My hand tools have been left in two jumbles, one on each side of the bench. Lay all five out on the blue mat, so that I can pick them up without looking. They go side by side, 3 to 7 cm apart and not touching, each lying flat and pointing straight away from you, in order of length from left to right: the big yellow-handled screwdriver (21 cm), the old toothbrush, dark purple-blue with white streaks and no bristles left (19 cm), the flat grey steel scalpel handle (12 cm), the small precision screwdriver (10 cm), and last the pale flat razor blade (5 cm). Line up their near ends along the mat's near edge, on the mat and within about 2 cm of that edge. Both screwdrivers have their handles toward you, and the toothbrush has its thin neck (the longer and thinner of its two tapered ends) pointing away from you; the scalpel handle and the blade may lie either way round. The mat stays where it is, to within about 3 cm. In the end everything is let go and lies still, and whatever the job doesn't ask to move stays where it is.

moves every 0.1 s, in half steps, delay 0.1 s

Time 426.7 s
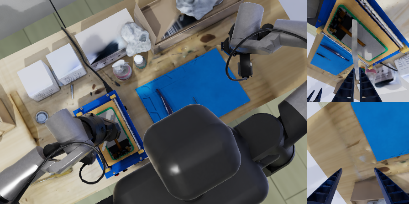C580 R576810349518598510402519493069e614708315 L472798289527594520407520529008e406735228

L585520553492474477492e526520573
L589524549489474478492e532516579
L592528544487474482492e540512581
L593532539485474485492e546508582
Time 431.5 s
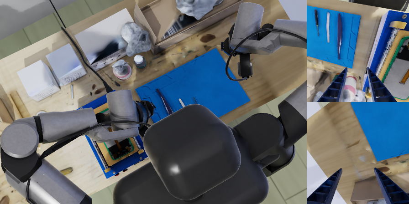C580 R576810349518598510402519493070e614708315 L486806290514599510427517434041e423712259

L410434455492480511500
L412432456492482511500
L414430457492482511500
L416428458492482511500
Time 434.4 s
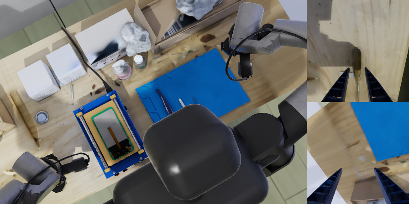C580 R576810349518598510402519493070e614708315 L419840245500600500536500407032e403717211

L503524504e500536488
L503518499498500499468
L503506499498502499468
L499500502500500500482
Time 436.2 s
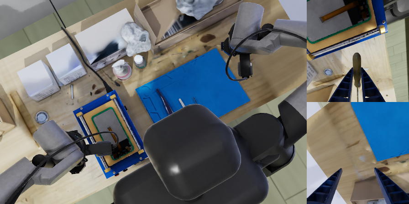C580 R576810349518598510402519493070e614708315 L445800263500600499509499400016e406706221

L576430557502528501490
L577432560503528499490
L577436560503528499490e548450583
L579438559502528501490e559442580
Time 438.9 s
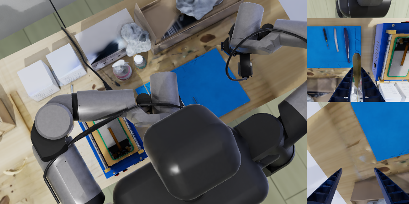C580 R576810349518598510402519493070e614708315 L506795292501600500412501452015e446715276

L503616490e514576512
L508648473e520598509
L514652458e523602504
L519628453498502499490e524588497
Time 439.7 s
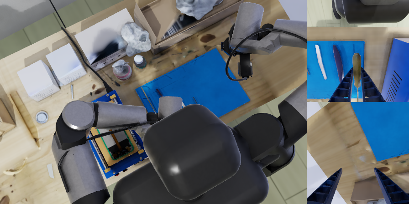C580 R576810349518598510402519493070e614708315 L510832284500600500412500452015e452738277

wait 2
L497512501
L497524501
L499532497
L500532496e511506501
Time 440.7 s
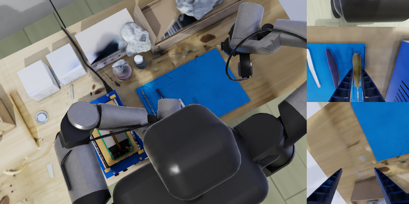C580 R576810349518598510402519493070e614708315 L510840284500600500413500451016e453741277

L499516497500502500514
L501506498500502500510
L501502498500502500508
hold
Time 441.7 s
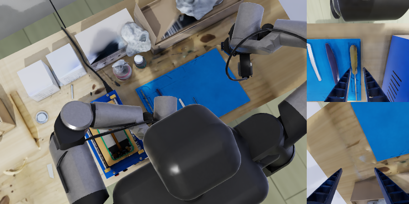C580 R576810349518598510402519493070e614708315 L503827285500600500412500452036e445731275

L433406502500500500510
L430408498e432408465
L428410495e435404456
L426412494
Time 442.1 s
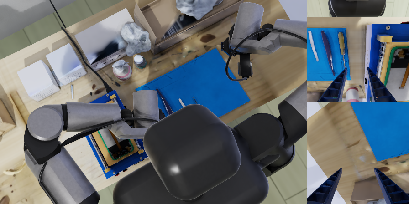C580 R576810349518598510402519493070e614708315 L489809283500600499412499453042e432716267

L425414491503498499500
L424414488
L426414485e449424415
L427414483e457426408
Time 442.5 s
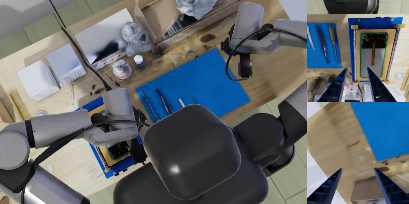C580 R576810349518598510402519493070e614708315 L476794280501600499412500453042e421704254

L427412483
L431410480
L436408479502496501500
L439406478
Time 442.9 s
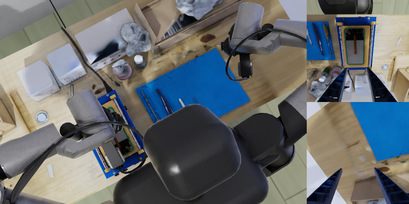C580 R576810349518598510402519493070e614708315 L462776275500600499412499452042e414694237

L465442490e495474443
L491480500e501486478
hold
hold
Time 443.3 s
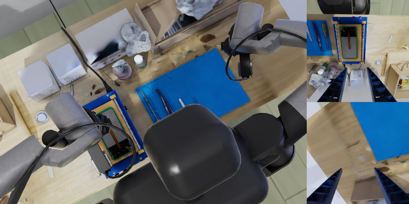C580 R576810349518598510402519493070e614708315 L457769274500600500413500451042e413690228

hold
L495506504501498498500e496504495
L483530518503498495500e490516492
L463562534505498491500e482530488
L439596537506498489500e475544479
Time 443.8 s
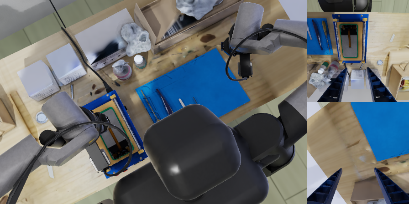C580 R576810349518598510402519493070e614708315 L454775279503600503413504452042e411694226

L411626524505498491500e472552471
L390650497503500495500e473558462
L375666461502504501500e474558456
L374670422496510507500e479554450
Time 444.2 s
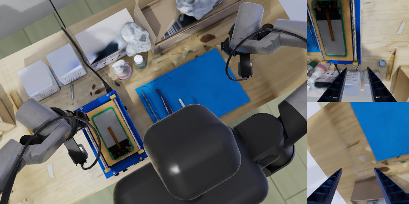C580 R576810349518598510402519493070e614708315 L430807279506600508410509457042e406705219

L384664384492514510500e486548451
L404642363491518509500e491538450
L426616357487520507500e494530453
L450582379488516505500e497522464
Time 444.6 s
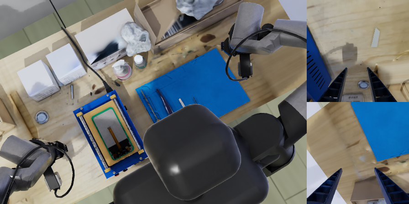C580 R576810349518598510402519493070e614708315 L413832257501600503405502469042e404711212

L473548419494510503500e499512477
L490518465e501502489
L496504491
hold
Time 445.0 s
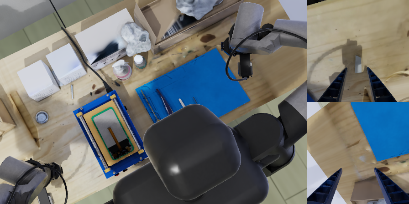C580 R576810349518598510402519493070e614708315 L410838247500600500404500473042e404714208

hold
hold
L497502501500502500491
L495506502500504500491
L497506501500502500495
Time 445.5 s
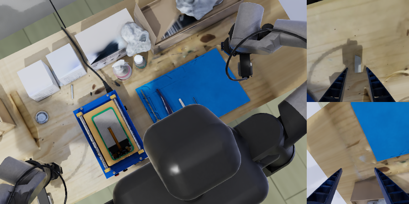C580 R576810349518598510402519493070e614708315 L409838247500600501403500475034e404714208

L502508501
L503510499e498520487
L501512498e500524484
L499510497
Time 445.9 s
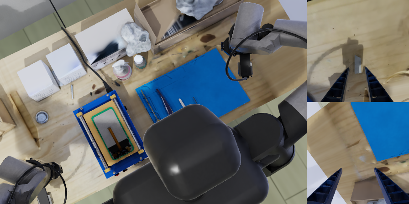C580 R576810349518598510402519493070e614708315 L410840247500600501403500475033e403716207

L499510497
L500510500
L501510503
L502510501e500522488
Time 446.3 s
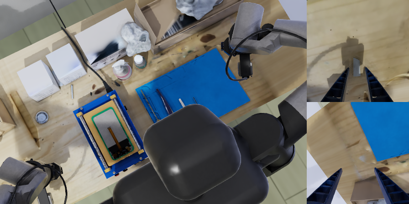C580 R576810349518598510402519493070e614708315 L409842247500600500403500475033e403718206

L502508501e501522487
L503508499
L498508499
L500508500
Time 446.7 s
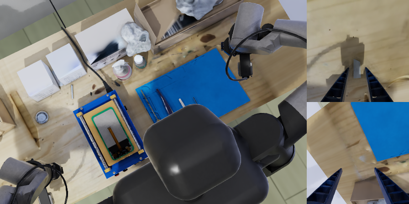C580 R576810349518598510402519493070e614708315 L409843247500600500403500475033e403721205

L502508501
L504508502
L504510502
L502510501
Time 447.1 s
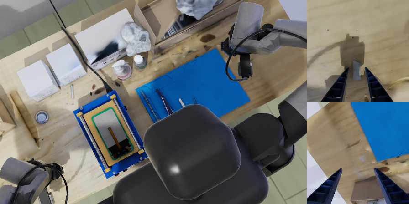C580 R576810349518598510402519493070e614708315 L409844247500600500403500475033e403721206

L500500500
hold
L500498500
hold
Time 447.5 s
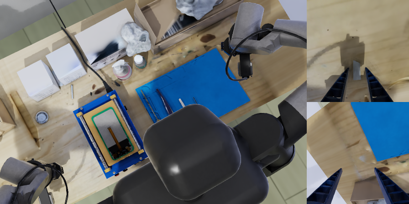C580 R576810349518598510402519493070e614708315 L409844247500600500403500475033e403721206

hold
hold
L500500500500500500466
L500500500500500500466
L500500500500500500481
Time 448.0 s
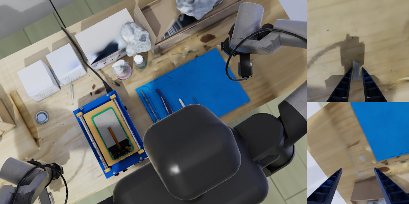C580 R576810349518598510402519493070e614708315 L409844247500600500403500475014e403721205

L500500500500500500487
L500500500500500500487
L500500500500500500487
L505454503
L509408505
L515388518
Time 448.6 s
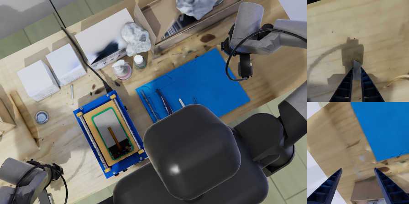C580 R576810349518598510402519493070e614708315 L410835247500600500403500475014e404716203

L526390523
L538394530
L544398533
L553404536
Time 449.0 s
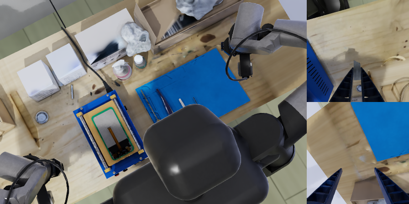C580 R576810349518598510402519493070e614708315 L418814251500600499403500474014e406707198

L557408538
L563412544
L568418546
L576424548
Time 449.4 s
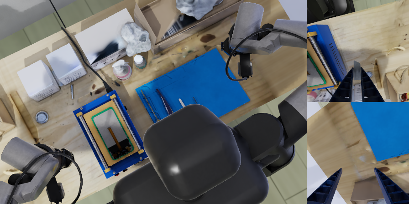C580 R576810349518598510402519493070e614708315 L433794259500600499404500473014e407703203

L578426549
L546456532
L513486514
hold
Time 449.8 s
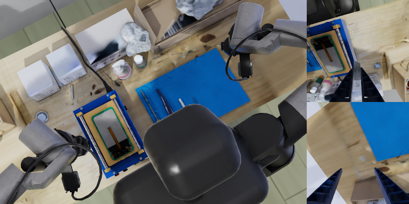C580 R576810349518598510402519493070e614708315 L440787265500600501403500475014e406701210

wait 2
L502502505e499502506
L505508521503496499490e498506520
L511516542507492499490e497512535
L521528562511490497490e496518553
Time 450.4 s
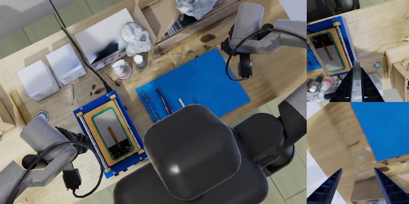C580 R576810349518598510402519493070e614708315 L441788269500600503404501472014e406703215

L534536580514490496490e498526570
L546542591515488494490e503534582
L563550601517488489490e509542592
L580556603519486486490e518548596
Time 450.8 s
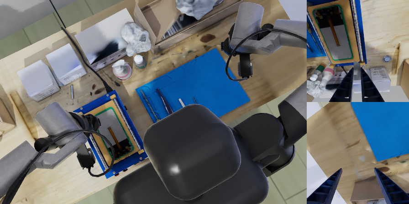C580 R576810349518598510402519493070e614708315 L452798291504598517408511462014e408711233

L600560600519486483490e529554600
L621562596518490480490e539562603
L640562586516492475490e551566599
L658558570514494471490e561568593
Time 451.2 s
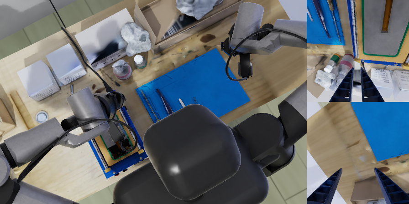C580 R576810349518598510402519493070e614708315 L474808309516594530414528457014e415721250

L672554553512496470490e572568585
L681548535509498466490e580568575
L685540517508502465490e582564563
L680530500504504468490e585558553
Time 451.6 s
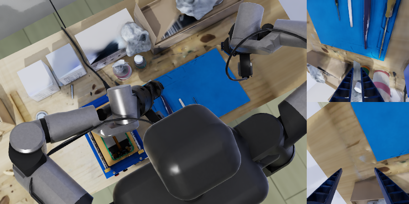C580 R576810349518598510402519493070e614708315 L510817318536585538425551458014e430734265

L673522483501506469490e584552542
L659514473500506470490e577546531
L636508465498508474490e568538521
L611504465498508478490e556530515
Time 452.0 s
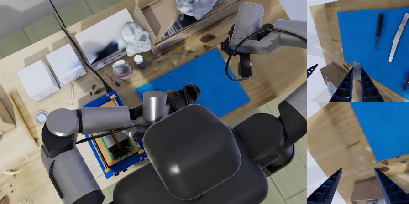C580 R576810349518598510402519493070e614708315 L543820314555575537436566461014e444743272

L579502473497504485490e543522510
L547502480498504492490e527512505
L520502493e511504501
L503502499
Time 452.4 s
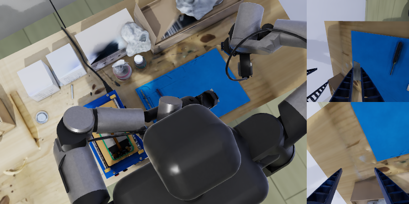C580 R576810349518598510402519493070e614708315 L554820310561571534440570462014e451746274

hold
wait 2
L503512495
L505522491
L508528486499500497490
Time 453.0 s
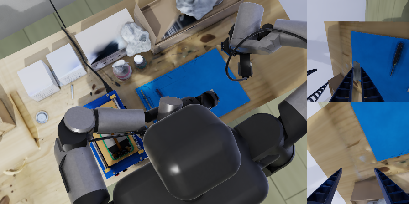C580 R576810349518598510402519493070e614708315 L554822309561571535440570463014e452749273

L508528486
L508528486
L508528486501500498490
L507524488e503534481
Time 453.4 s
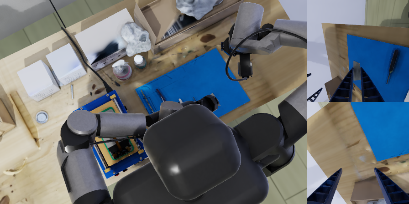C580 R576810349518598510402519493070e614708315 L555827307562570535440571463014e452754271

L507526488
L507526492
L507528492501498498490
L506528489
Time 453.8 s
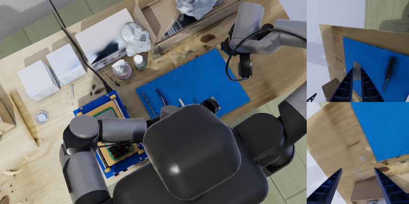C580 R576810349518598510402519493070e614708315 L556832306562570536441572463014e453759268

L507530488
L506528489
L506526489e503534474
L506524494e503534474
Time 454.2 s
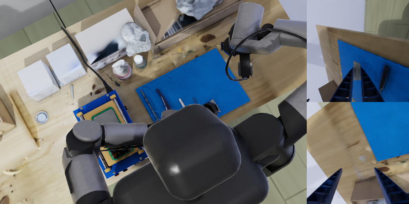C580 R576810349518598510402519493070e614708315 L557839303562570536441572463014e454765264

L504524497
L502512501499500497514
L503504499501500498510
L500500500500500500507
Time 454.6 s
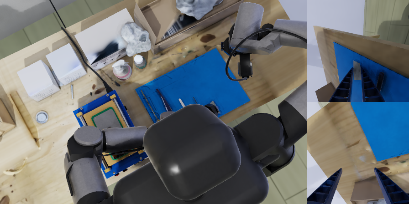C580 R576810349518598510402519493070e614708315 L558840303564568536442573464023e455768262

L496504498
L498504499
L498504499
L474470506
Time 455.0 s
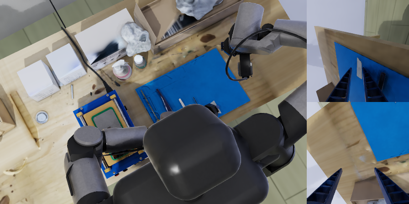C580 R576810349518598510402519493070e614708315 L558840303563569536442573463022e453766263

L453438511
L442418523503500499540
L443416521503500499540
L439416519503500499534
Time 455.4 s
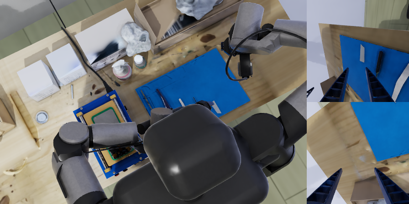C580 R576810349518598510402519493070e614708315 L547828305563569535442572462055e443757265

L442414514503500499514
L448412508501500498505
L454408500
L475442500
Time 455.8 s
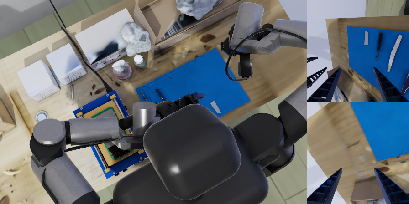C580 R576810349518598510402519493070e614708315 L536811306563569535442572462069e433744265

L495476502
L503496499
L502496501
L502496501
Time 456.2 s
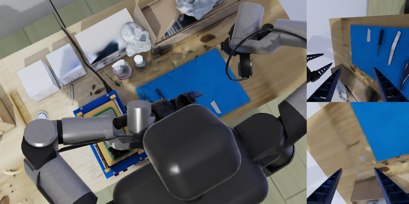C580 R576810349518598510402519493070e614708315 L535809306563569535442572463069e431740265

L502496501
hold
hold
hold
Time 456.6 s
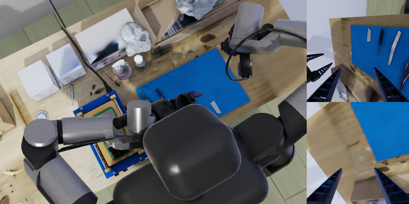C580 R576810349518598510402519493070e614708315 L535808306563569535442573463069e431740265

hold
hold
hold
hold
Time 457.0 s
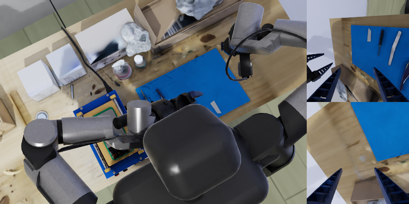C580 R576810349518598510402519493070e614708315 L535808306563569535442573463069e431740265

hold
hold
hold
hold
